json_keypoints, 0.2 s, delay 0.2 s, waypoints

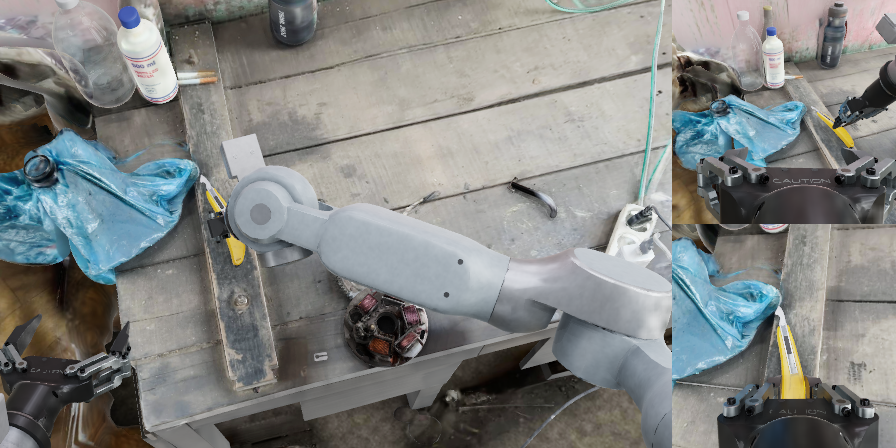R 584 137 56, 42 19 -89, 14 -98 -15, 26. L 421 310 218, 79 -25 -56, -30 -95 0, 101. Camera 111 87 1006, 42 -9 -90, -22 -98 0
{"right": {"points": [533.8, 113.7, 162.4, 580.6, 159.3, 59.2, 586.9, 114.3, 52.4]}, "left": {"points": [325.7, 339.2, 284.6, 402.9, 251.9, 217.8, 438.8, 367.4, 217.8]}}

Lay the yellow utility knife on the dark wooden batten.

{"right": {"points": [533.8, 115.0, 152.7, 582.4, 146.6, 47.2, 585.0, 127.0, 44.4]}}
